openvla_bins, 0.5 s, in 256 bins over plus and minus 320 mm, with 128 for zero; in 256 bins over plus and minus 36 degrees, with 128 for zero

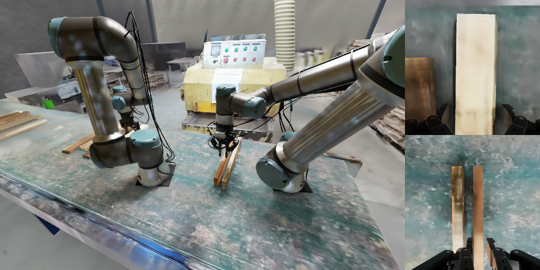R 101 91 783, 4 86 51, -93 -16 33, 24. L -484 -7 1132, 3 86 51, 92 17 -34, 81. Camera 571, -4 -86 -51

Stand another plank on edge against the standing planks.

128 128 128 128 128 128 146 128 128 128 128 128 128 117
